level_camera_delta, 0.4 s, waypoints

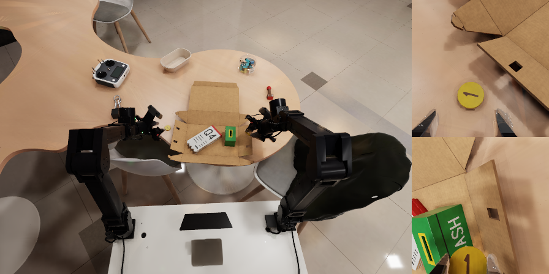R 198 803 521, -50 82 28, 74 57 -36, 29. L -209 830 568, 56 65 52, 68 1 -74, 45. Camera 875, 0 85 53, 100 -1 0

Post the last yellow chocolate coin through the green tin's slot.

R477481508478528510494 L500500500500500500499
